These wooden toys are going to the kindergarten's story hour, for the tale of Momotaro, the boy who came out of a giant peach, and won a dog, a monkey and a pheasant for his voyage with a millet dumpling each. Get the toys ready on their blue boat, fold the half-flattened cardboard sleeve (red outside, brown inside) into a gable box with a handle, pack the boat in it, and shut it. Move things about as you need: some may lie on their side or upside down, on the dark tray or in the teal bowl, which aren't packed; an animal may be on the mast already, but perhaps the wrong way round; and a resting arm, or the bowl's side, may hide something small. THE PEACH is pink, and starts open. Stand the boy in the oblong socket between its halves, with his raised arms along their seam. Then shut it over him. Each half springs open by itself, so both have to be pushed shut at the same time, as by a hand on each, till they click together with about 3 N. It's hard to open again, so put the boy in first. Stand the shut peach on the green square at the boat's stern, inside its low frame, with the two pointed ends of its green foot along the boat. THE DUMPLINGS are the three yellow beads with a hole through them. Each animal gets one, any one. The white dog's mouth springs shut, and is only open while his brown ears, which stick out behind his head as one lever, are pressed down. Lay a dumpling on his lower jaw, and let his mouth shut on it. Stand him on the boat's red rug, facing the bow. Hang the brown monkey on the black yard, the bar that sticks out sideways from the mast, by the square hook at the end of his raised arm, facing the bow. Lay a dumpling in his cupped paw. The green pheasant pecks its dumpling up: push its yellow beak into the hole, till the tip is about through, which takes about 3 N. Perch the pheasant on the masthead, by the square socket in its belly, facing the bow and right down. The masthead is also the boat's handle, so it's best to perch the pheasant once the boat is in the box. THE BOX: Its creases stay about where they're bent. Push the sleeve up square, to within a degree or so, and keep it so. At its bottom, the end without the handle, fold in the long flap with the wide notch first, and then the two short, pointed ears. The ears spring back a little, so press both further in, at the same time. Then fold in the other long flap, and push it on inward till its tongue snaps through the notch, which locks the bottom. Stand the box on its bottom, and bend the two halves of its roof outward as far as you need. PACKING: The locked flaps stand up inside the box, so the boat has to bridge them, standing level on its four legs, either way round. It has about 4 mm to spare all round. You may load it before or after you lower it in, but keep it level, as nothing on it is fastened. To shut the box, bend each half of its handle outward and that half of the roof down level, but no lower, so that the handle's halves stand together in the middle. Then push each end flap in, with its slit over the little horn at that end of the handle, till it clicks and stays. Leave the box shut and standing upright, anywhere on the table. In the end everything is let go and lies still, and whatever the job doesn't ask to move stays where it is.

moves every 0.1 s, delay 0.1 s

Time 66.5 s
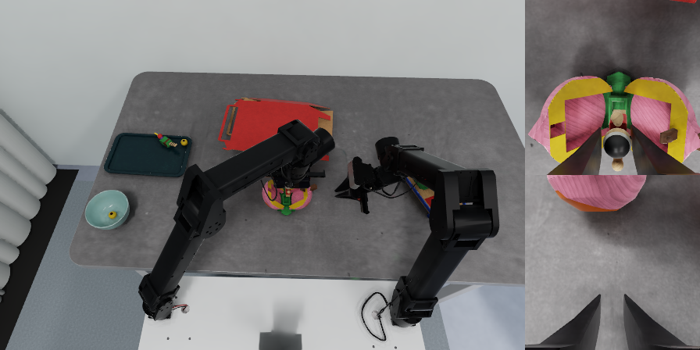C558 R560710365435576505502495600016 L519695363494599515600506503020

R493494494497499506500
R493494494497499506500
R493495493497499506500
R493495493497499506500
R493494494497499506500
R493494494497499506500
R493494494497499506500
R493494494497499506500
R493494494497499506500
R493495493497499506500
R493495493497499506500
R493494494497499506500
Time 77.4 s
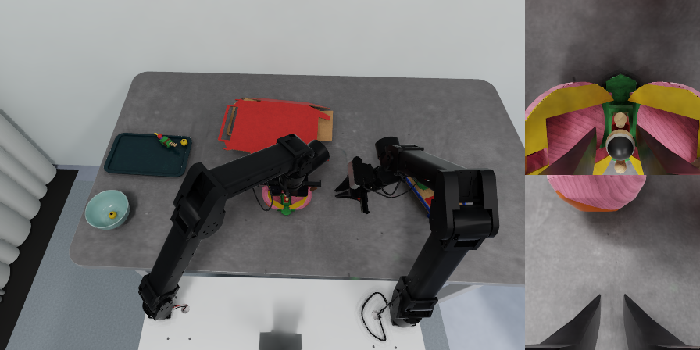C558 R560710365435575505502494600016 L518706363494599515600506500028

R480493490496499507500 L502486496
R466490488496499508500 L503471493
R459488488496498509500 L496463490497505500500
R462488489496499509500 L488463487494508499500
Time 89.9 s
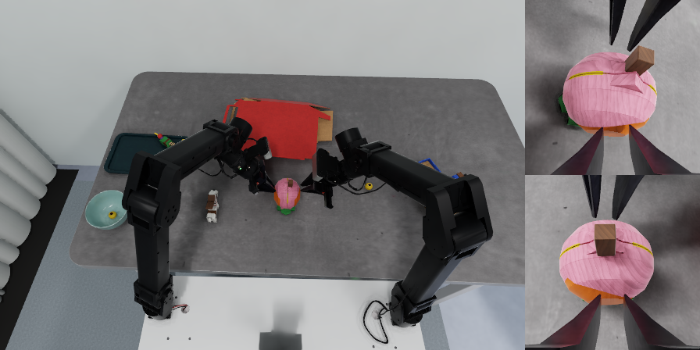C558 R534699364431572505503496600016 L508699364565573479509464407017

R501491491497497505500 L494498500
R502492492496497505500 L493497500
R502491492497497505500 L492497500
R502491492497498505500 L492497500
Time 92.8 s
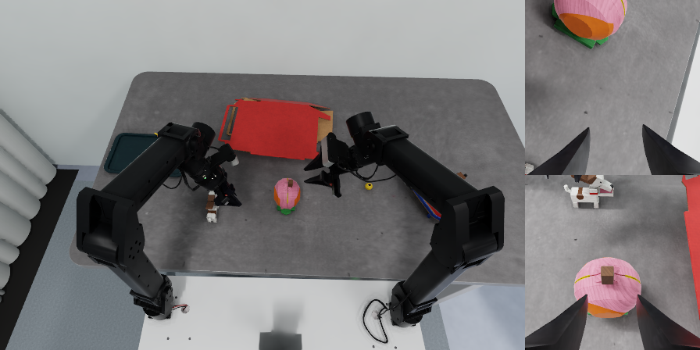C558 R534683364425566504502496600036 L482688348552584484541459418040

R495493493497497505500 L477504487493484514505
R495493493497497505500 L479504489493483514506
R495493493496498505500 L481503490493484515500
R495495492496498504500 L481503492494483515500
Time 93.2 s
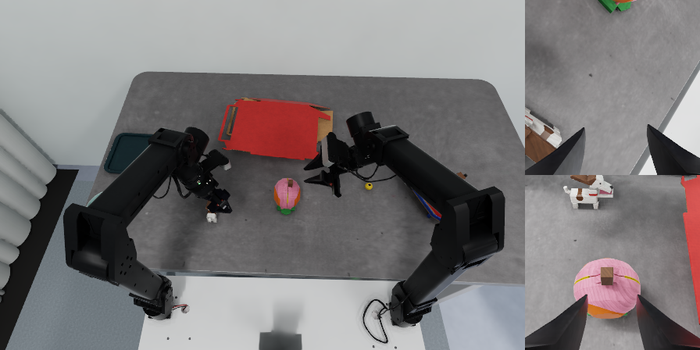C558 R534682364425566505502495600036 L475688343540591486561462431047

R495495492496497504500 L481503492494483514500
R495495492496497504500 L481503493496482514500
R496495492496498504500 L482503494497482514500
R496496492496498505500 L483504496498481513500
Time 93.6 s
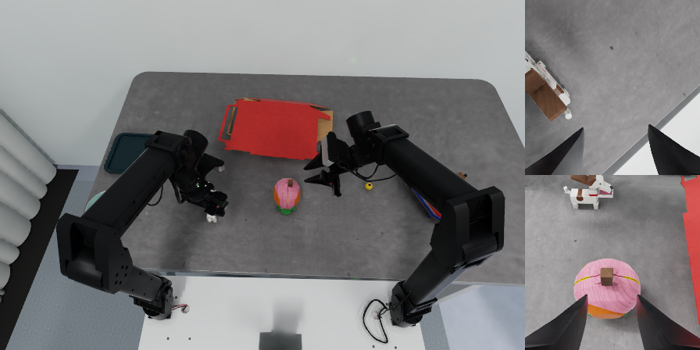C558 R534682364425566504502496600036 L470689341528595488579470447047

R496496492497498505500 L483505499499481513500
R495494493497497505500 L485508503499481513500
R495493493497497505500 L487509507500481513500
R495493493497498505500 L490514515500481513500
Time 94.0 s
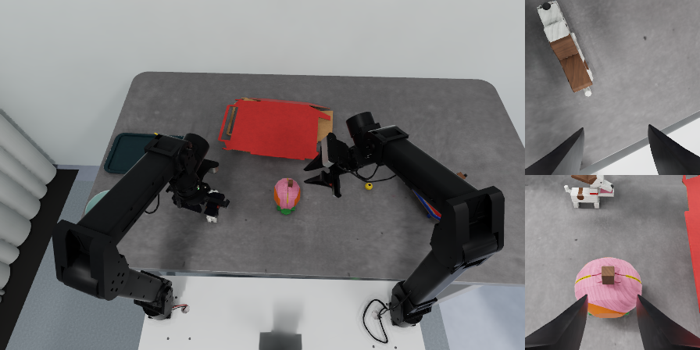C558 R534682364425566504502496600036 L465691340516598491592482466047

R495495492496498504500 L493517521501482512500
R495495492497498504500 L495513519502487509500
R496494493497498504500 L496508517503490507500
R496495493497498504500 L497507516503492506500
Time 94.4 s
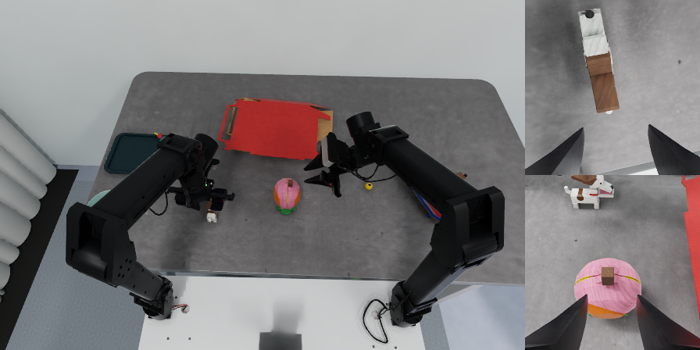C558 R534683364425566504502496600036 L464696346507599493598491482047

R496494493497498504500 L497508515502493506500
R496495493497497504500 L498506513502494505500
R496495493497497504500 L497505511502495504500
R495495492497498504500 L497504510502496504500
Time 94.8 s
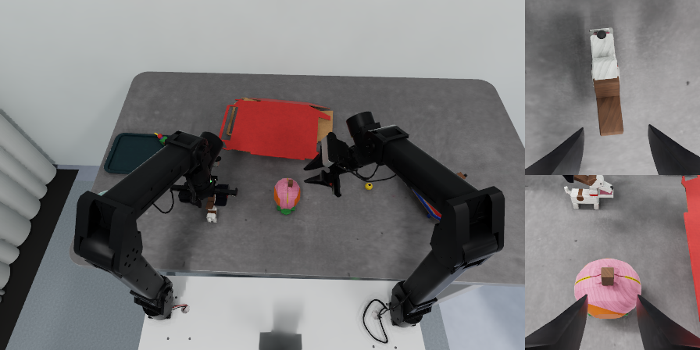C558 R534682364425566504502496600036 L465698349504600494599495488047

R496496492496498504500 L497504510502496504500
R496495493497498504500 L497504510502496504500
R495494493497498504500 L497504509502496504500
R495495493497498504500 L497503507502497504500
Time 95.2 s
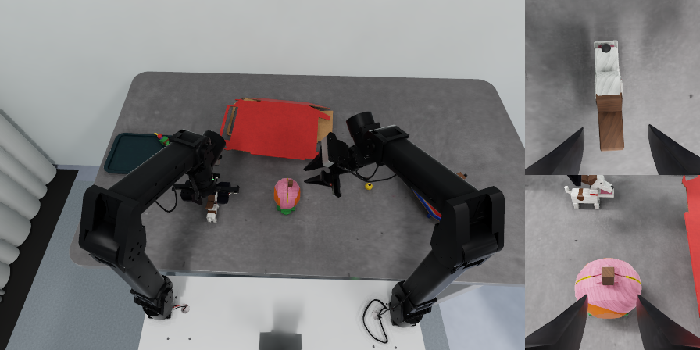C558 R534683364425566504502496600036 L465700352502600494600498491047

R496495493497498504500 L496501504502498503500
R496495493497498504500 L496500503502498502500
R496495493497498504500 L496500503502499502500
R496495493497498504500 L496500503
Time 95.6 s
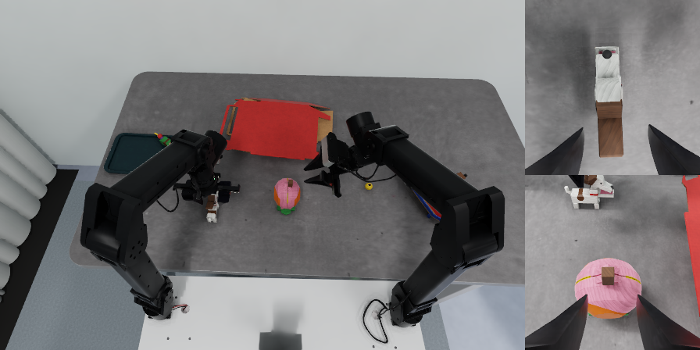C558 R534683364425566504502496600036 L465700352502600495600498492047

R496495493497498504500 L496500502
R495495493497498504500 L495501502501499503500
R496495494497498504500 L495501502501499503500
R498497496498498503500 L496500502
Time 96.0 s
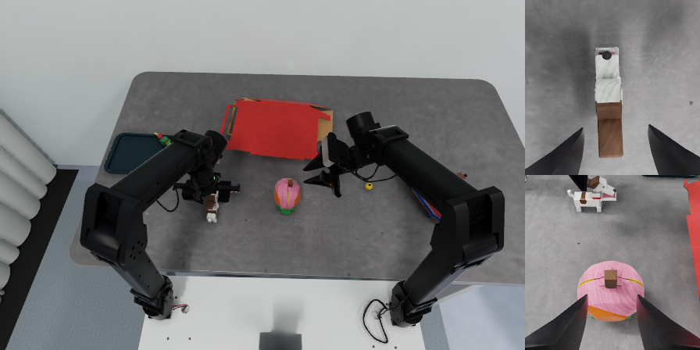C558 R533682363423564503502497600036 L465700353501600495600498492047

R498497496 L496500502
R498498497 L496501502
R498498497 L496501502
R498498497 L496500502
R498498497 L496500502
R498498497 L496501502
R498498497 L496501502
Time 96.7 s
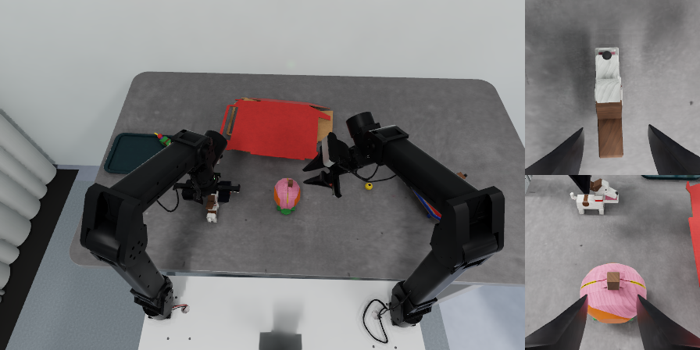C558 R533682363423563502501498600036 L465700353501600495600498492047

R499499498 L496500502
L496500502
L496501502
L496501502
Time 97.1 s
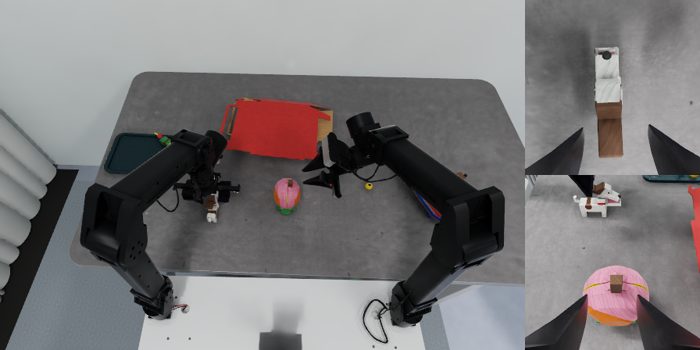C558 R533681362422563501500499600036 L465700353501600495600498492047

R491512502501500498494 L496515502501498502494
R482524504502500496494 L495529501501497502494
R479526505502500496495 L496532502502497502495
R481521506502501498500 L497527505502497502500
R486514505 L497519505502498502500
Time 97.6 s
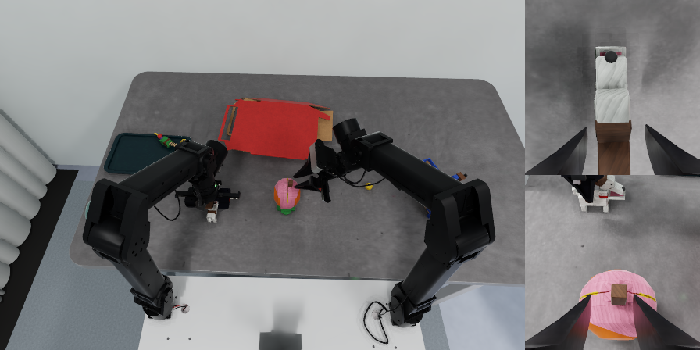C558 R526689363424565500498498600030 L465711352501600495600498494042

R490510505 L497513504502499502500
R495505504 L497507503502499502500
R499503503 L496503503502499502500
R501502503501502499471 L496502502501499502469
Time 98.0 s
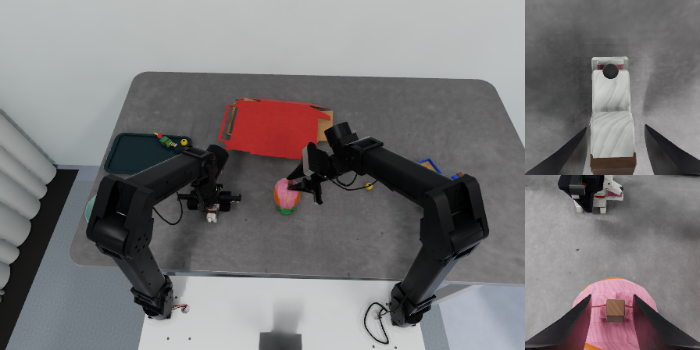C558 R523691363424565501498497600030 L465714352502600496600498494042

R501502503501502499471 L496501501501499503469
R501501503501501499485 L496501501501499502481
R501501501500501499488 L497501501500499502488
R501501501500501499488 L497501501500499502488
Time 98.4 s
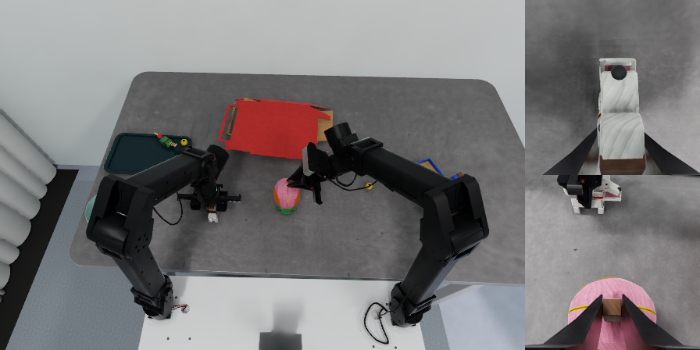C558 R523692364424565501499497600013 L465714352501600496600499494024

R501501501500501499488 L496501501501499502488
R501491501 L496491502
R501481501 L496481501
R500473500 L497474501
R497466500 L496473501
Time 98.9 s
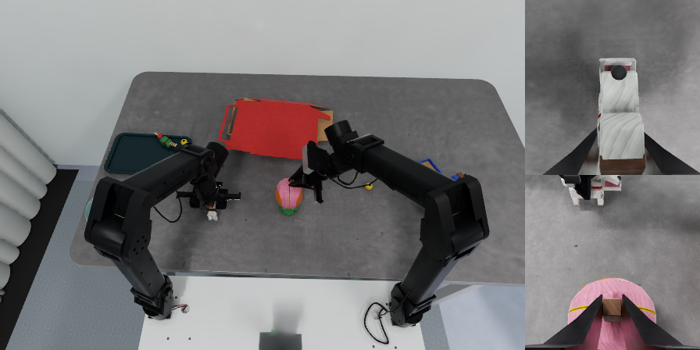C558 R524689364426567501500498600013 L465708353501600497600499494024

R497475500502499503490 L496484500
R497487499 L496494500
R497493499 L496499500
R497493500 L497499501
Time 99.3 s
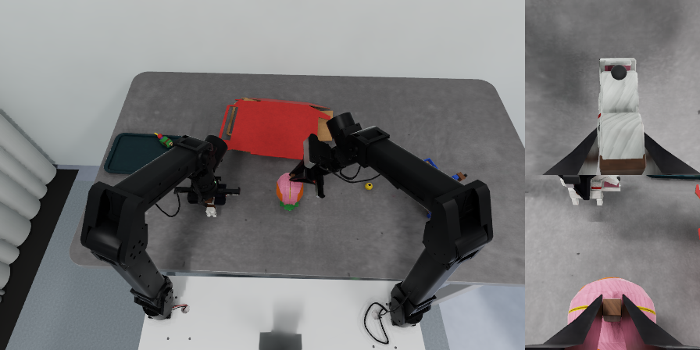C558 R524684363426567502500498600013 L465704353501600497600499494024

R497492501 L497499502
R497492501 L497499502
R497492501 L497499502
R496492501501499503490 L497499502
R496492501501499503490 L497499502
R497493501 L497499502
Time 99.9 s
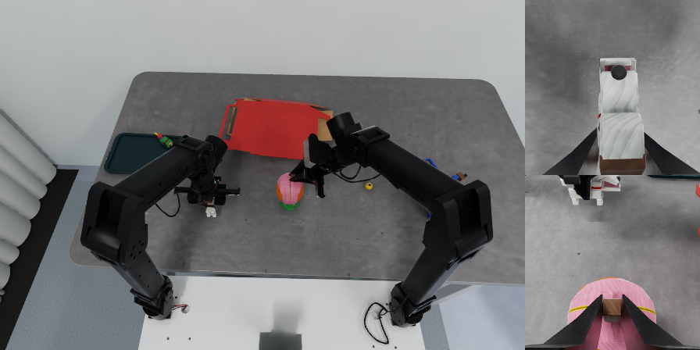C558 R524684364426567502500498600013 L465704352501600496600499494024

R497495500 L497499502
R497495500 L498499502
R497495500
R497495500
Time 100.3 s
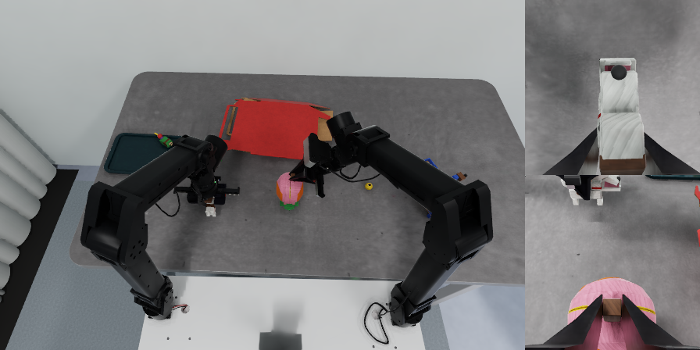C558 R524683364426567502500498600013 L465704353500600497600500495024

R497495500
R497495500
R497496500
R498497500
hold
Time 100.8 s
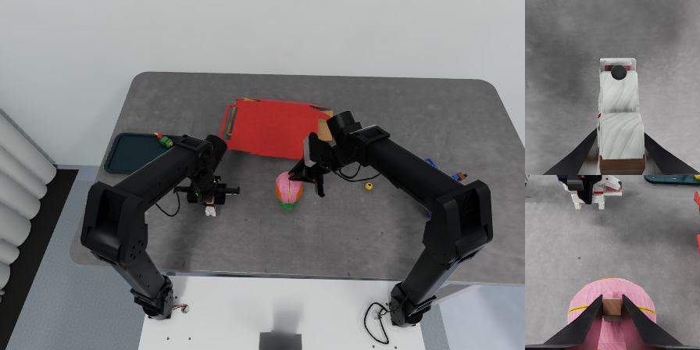C558 R524683364425566501500498600013 L464704353500600497600500495024

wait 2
R506499502499505498490 L496501485500504500490
R513499504498509496490 L492501471499509500490
R519499506497512494490 L490501462499512500490
R515502505498509494490 L494501476499509500490
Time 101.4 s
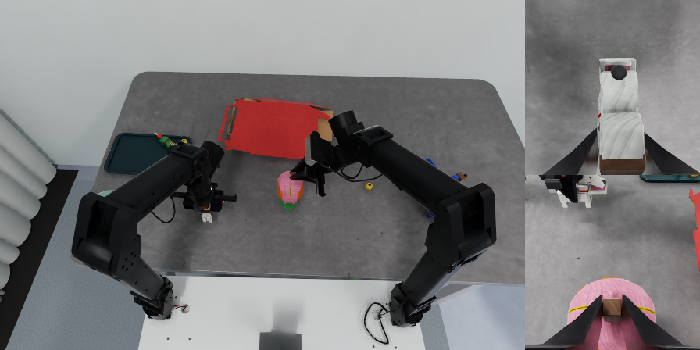C558 R526681364426567505507499600013 L462704345499600497599500488024

R516504504496510494490 L495501476499510500490
R518503503495512493490 L494502470500513500490
R520502504496513493490 L493501465500514500490
R523502506496516492490 L496502469499516500490
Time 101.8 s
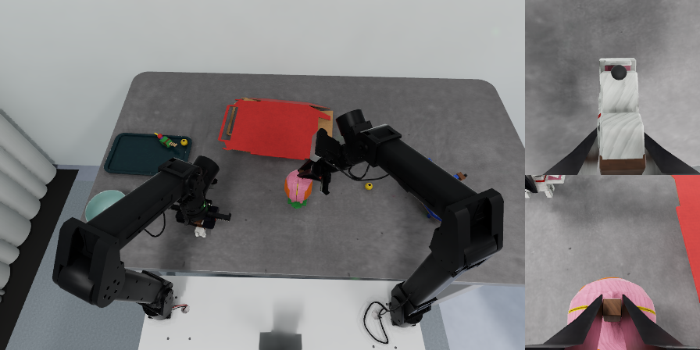C558 R531681365431572511519503598013 L459704334499600497597500474024

R527503506495518491490 L498502473499519500490
R530503507494520491490 L502501479500522500490
R530503507494521491490 L504501484499522500490
R530502506495521491490 L507501490499522500490
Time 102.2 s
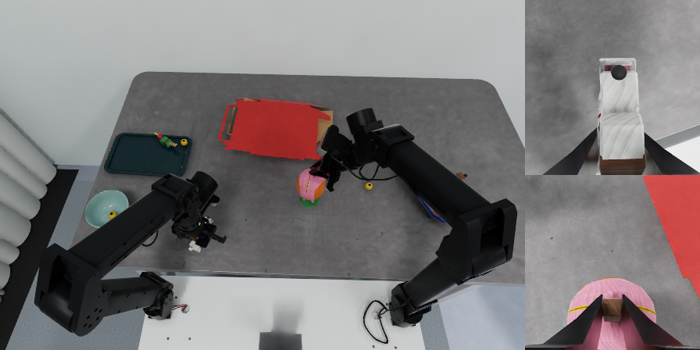C558 R540680366440578520540507592013 L459704326498600498588500452024

R530502506495521491490 L508501494500522500490
R531502507495521491490 L510501497500522500490
R531502507496522491490 L511501500500522500490
R532501507497522492490 L513501503500522499490
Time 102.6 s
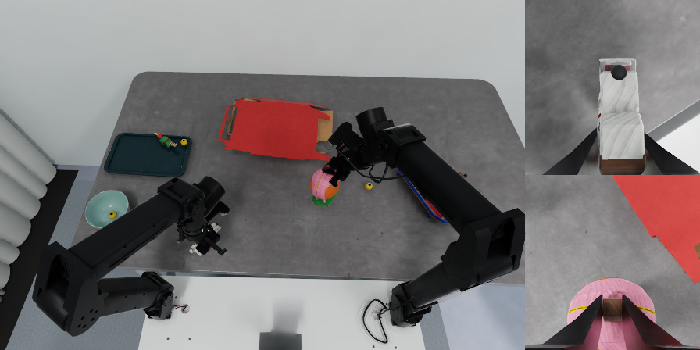C558 R549680367452584527561509579013 L462704325496600497572501430024

R532500507497522492490 L515500506500522499490
R532502507497522492490 L516499508500522499490
R532502506497523492490 L516499508500522499490
R533500507498523492490 L517500509501522499490
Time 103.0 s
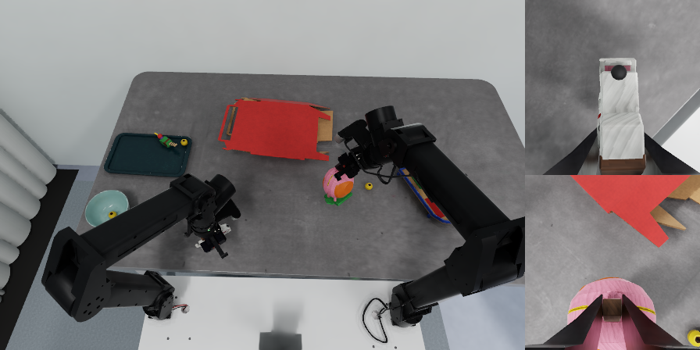C558 R558679368465587534578508561013 L467704328496600498551501414024

R534500507499523492490 L518500510500523499490
R534500507500523492490 L521501513500522499490
R534499507500523492490 L523501514500522498490
R534500506500523492490 L526501517500522498490
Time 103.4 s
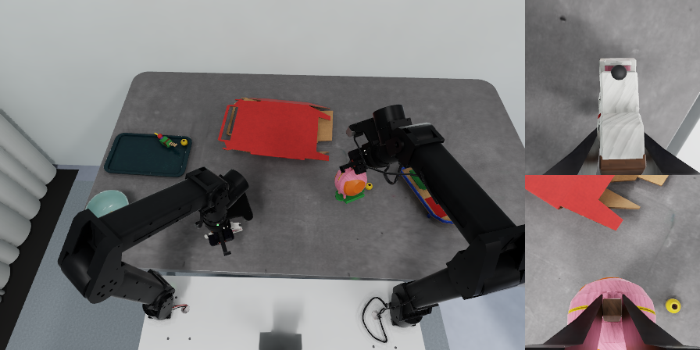C558 R567678369479589539592505540013 L475705333495600500526501403024

R535500506500523492490 L528501519500523499490
R533498506501522493490 L530501521500520499490
R531498505501521493490 L530502522500517499490
R527498504501517493490 L526502519499514499490
